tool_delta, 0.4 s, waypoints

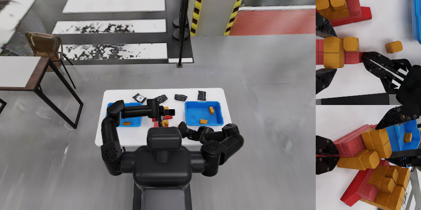R 83 1391 596, -69 56 46, 56 0 83, 2. L 7 1314 615, 17 99 -1, -6 0 -100, 56. Camera 1437, -2 86 52, 100 2 0

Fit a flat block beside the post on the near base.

R496499500500499500499 L498500509500500499459
